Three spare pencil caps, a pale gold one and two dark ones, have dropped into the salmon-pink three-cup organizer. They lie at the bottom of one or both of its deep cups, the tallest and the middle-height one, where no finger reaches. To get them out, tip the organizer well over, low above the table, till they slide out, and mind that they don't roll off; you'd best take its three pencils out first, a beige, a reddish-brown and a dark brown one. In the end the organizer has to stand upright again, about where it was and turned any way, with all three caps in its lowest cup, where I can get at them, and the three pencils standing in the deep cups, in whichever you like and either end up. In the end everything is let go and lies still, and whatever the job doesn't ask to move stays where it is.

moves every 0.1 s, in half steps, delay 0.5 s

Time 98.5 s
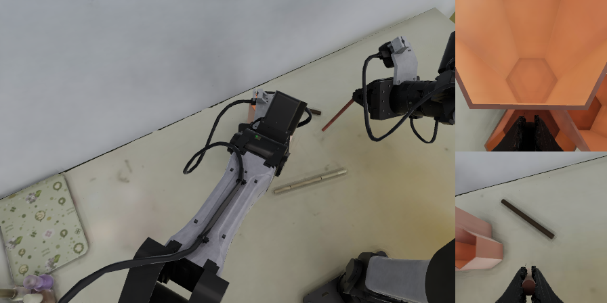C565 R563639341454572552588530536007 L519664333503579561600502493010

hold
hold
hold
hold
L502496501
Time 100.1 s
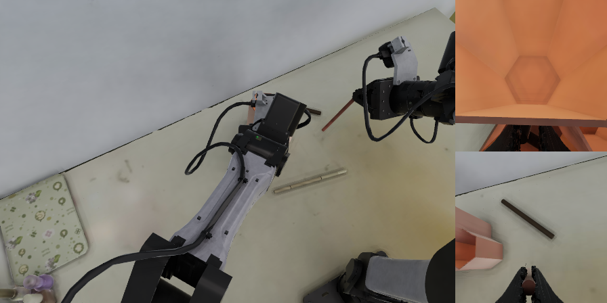C565 R563639341454572552588530536007 L519667333502580560600502494015

L500444489
L495434479498498499500
L493426469496496499500
L487428452491484495500
L480424441487472489500
L478426436484462485500
L473436436481456484500
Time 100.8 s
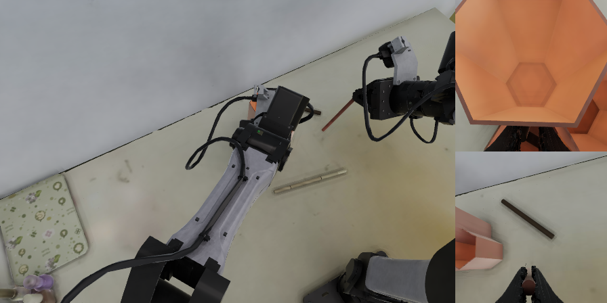C565 R563639341454572552588530536007 L520662334502580560600502494015

L470450435478454485505
L467462429475452486505
L469472426473452485510
L471476425472452485507
L474480423470452484510
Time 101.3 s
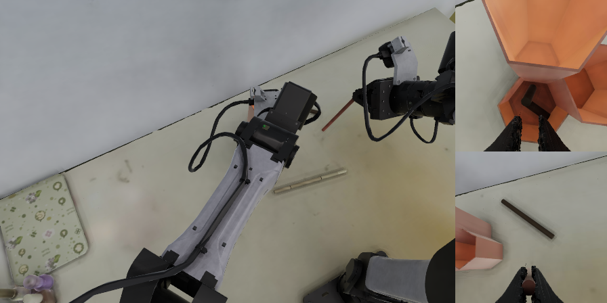C565 R563639341454572552588530536007 L518657326496586550599497512016

L477484422470454482507
L477492420468454483511
L476500418466454483507
L477498420464452482506
L478500423467452481500
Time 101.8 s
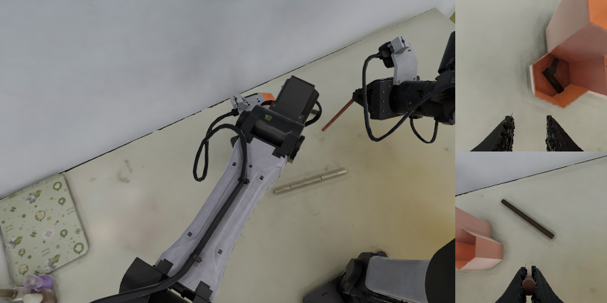C565 R563639341454572552588530536007 L513654318490592537591493541030

L479506427467450481500
L477514433466452483500
L475512443471462487500
L478520451471470491500
L482524459475478492500
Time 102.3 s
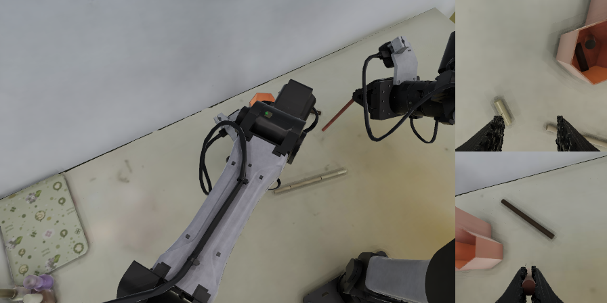C565 R563639341454572552588530536007 L512656308491598520576494565041

L485528462476482495500
L481532465475484497500
L481538467475484497500
L481542467475486499500
L483542467475486499500
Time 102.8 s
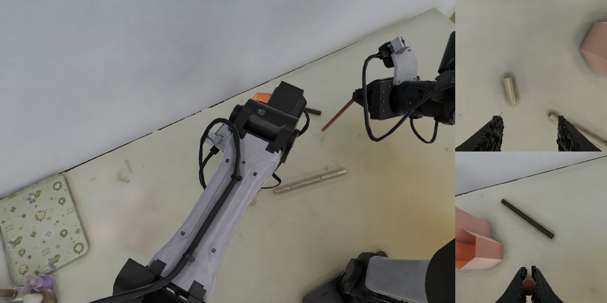C565 R563639341454572552588530536007 L512657305496599512563493578041

L483540467475488497500
L482532469477490498500
L481524471481492499500
L481522471481494499500
L481522471482496502500
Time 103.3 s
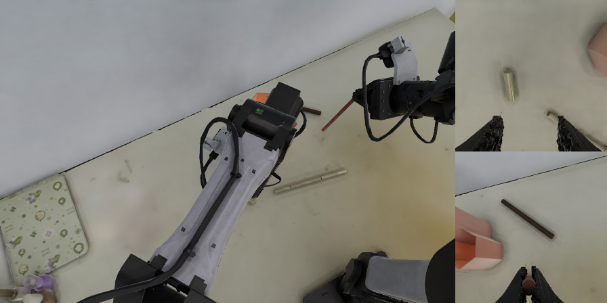C565 R563639341454572552588530536007 L512660305498600508557495582041

L481522471482496502500
L481522471482496502500
L481520471482498502500
L486514475487498501500
L492506482491500501500
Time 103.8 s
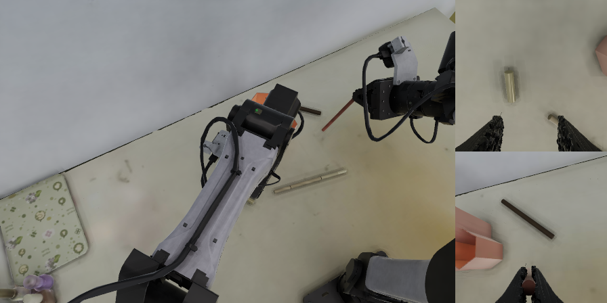C565 R563639341454572552588530536007 L512661304499600506554496584041

L497500490
L501496496
L502496501
L501496503
L501496503
L501496503
